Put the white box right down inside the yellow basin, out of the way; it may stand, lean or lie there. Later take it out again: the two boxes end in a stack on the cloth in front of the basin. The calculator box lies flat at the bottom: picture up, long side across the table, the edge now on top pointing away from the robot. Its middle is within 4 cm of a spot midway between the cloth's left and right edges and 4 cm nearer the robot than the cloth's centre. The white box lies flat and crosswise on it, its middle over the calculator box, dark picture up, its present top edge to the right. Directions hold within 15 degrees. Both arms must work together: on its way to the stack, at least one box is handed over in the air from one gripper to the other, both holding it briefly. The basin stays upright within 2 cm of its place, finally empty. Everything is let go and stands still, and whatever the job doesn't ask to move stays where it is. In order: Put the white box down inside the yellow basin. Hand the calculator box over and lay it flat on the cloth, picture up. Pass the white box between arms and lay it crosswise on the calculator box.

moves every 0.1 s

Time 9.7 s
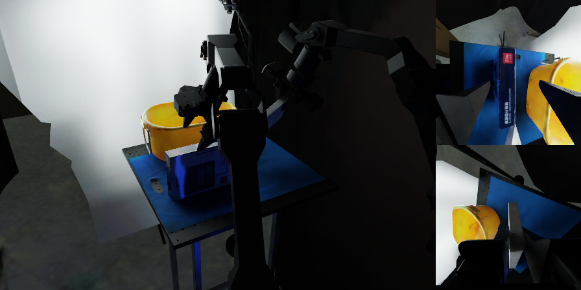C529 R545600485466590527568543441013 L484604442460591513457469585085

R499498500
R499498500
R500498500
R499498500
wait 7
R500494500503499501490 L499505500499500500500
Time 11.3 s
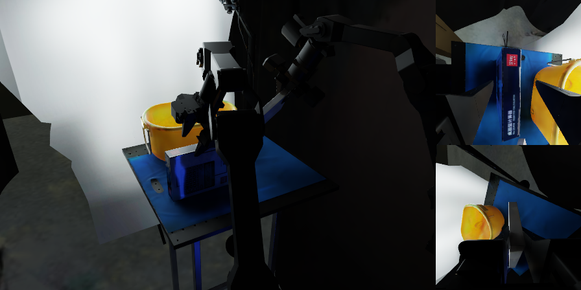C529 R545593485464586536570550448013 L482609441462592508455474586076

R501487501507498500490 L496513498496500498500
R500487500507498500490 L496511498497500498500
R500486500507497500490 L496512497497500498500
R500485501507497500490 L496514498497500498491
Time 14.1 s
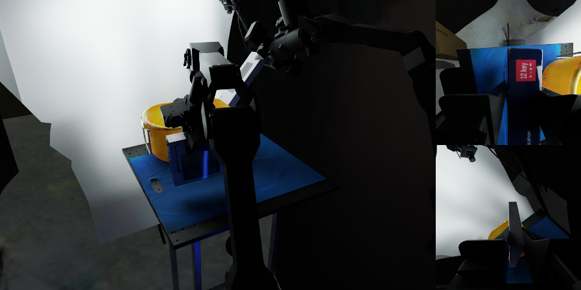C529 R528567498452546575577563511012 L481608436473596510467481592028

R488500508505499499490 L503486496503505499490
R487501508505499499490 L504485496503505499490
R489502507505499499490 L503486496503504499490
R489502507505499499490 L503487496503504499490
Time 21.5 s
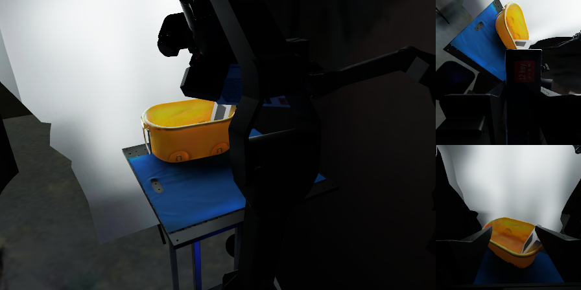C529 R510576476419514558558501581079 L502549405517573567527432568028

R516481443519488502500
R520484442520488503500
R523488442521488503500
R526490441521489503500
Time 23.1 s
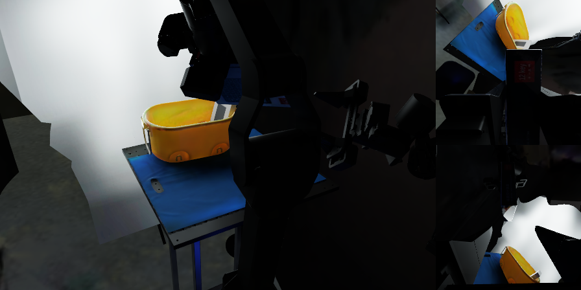C529 R546571408406466510530438572079 L502549405517573567527432568028

hold
hold
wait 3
R496496497501499501500 L503503502
R491494493501498502500 L508507504
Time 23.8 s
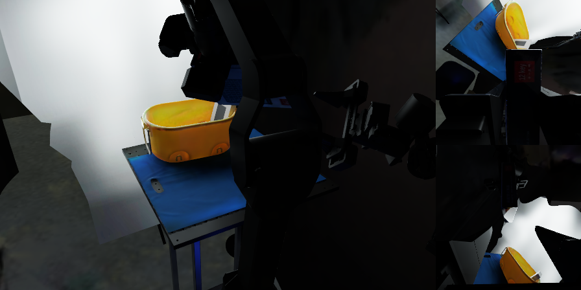C529 R545570407406466509530438572079 L503550405517573567527432568028

R489493492502498502500 L510509505
R489492494502498501486 L510508505
R490491496502498501486 L510508505
R490492496501497502500 L509508505
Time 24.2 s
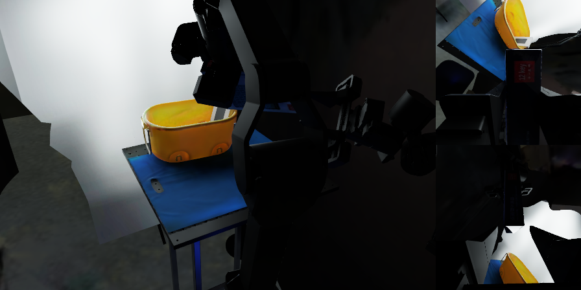C529 R541567405407463505529436572063 L508554407517573566527432568028

R490492496501498501506 L509509505
R491491496 L510508505
R492492497 L510508505
R495494498499501500460 L506504503
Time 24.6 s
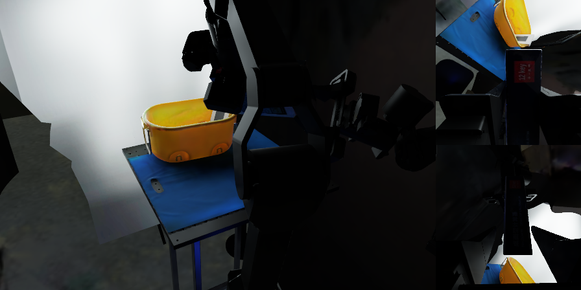C529 R537563404407463503528436572057 L511557409517573566527432568028

R497497499499500500460
R499499500500500500460
R499500500500500500469
R500500500500500501474
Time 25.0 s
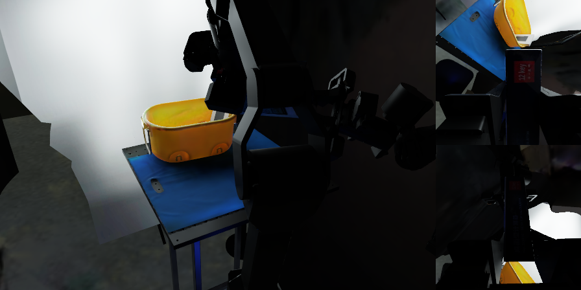C529 R537563404407463504529436572027 L511557409516573566527432568027

R500500500500500500474
R500501500500500500474
hold
hold
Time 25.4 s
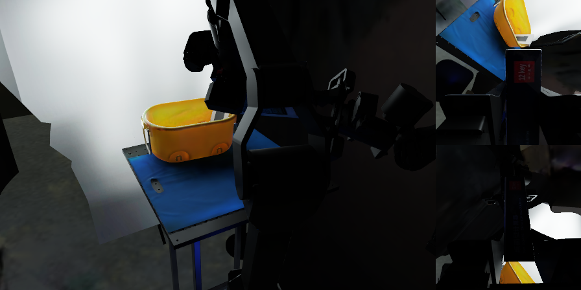C529 R537563404407462504529436572027 L511557409516573567528432568027

hold
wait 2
L500501500499500500532
L500501500499500500532
L500500500500500500529
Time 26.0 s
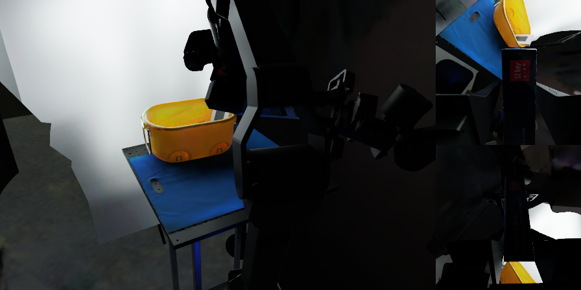C529 R537564403407463504528436572027 L512557409516573567527432568056

L500501500500500500508
hold
hold
hold
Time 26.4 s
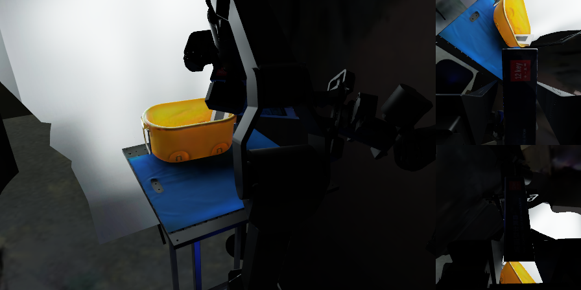C529 R537563403407463504528436572027 L512557409516573567527432568058

hold
hold
L499497496500500500511
L498494494500500500511
L498492493500500500505
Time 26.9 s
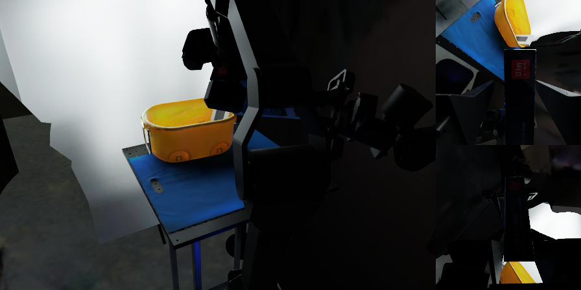C529 R537563403407463504528436572027 L511555408516573567527432568070

L499493494
L499494495
L499494495
L499495496
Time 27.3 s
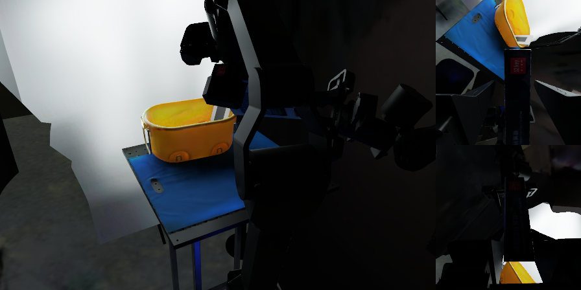C529 R537563403407463504528436572027 L511553406516573567527432568069

L499497497500500500511
L499496497501500500511
L500497497500500501505
L500496497
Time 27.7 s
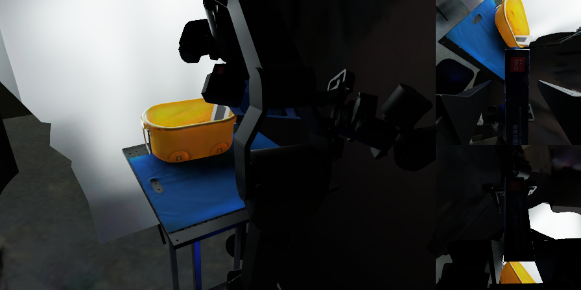C529 R537563403407463504528436572027 L511552404516573567527432568080

L499496498
L499496498
L499497497
L499496497
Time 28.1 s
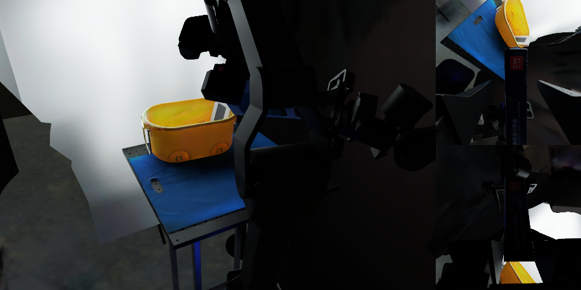C529 R537563403407463504528436572027 L510550403516573567527432568079

L499496497
L500496497
L499497497
L499497498
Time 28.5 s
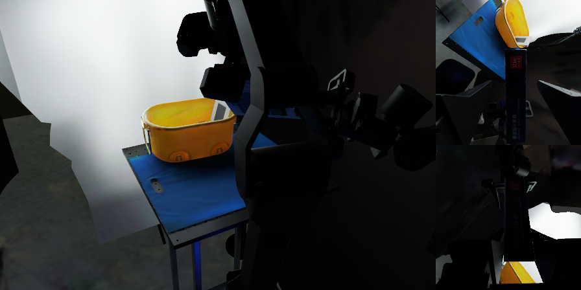C529 R537563403407463504528436572027 L510549402516573567527432568079

L500498499
hold
hold
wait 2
R499500501499500499490
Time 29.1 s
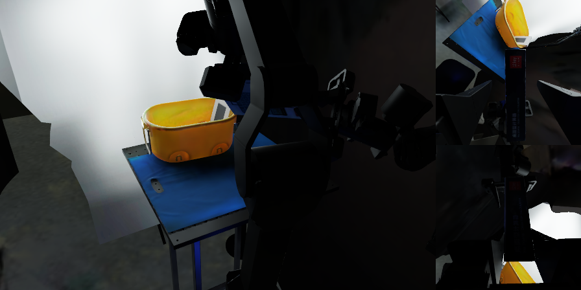C529 R537563403407463504528436572027 L510548402516573567527432568079

R497502503497499498490
R494505506493499498490
R491507510489498497490
R488510513486497495490
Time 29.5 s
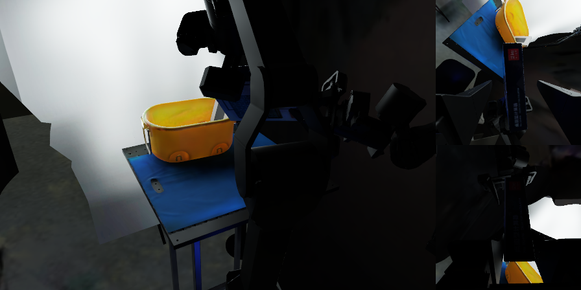C529 R534565406406467506525444579027 L510548402516573567527432568079

R486511517483497494490
R485515518479497494490
R484517521476498494490
R483519524474498493490
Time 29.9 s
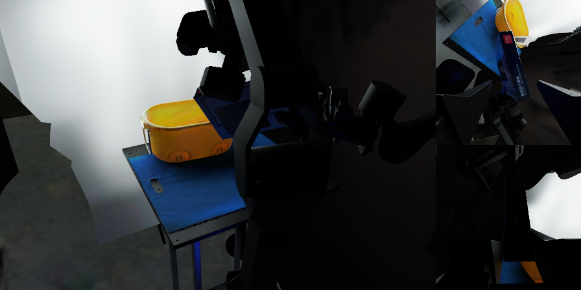C529 R528571414403477511519468593027 L510548402516573567527432568079

R483522526472498493490
R483524527471499494490
R484526528469500494490
R485527530468501494490
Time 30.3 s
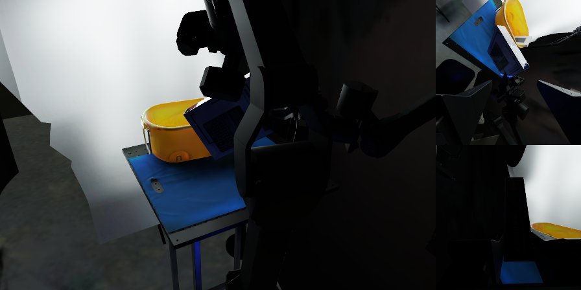C529 R522581425402492518518507598027 L510548402516573567527432568079

R487530530467502495490
R488530530467503496490
R490530529467504496490
R492531529467505497490
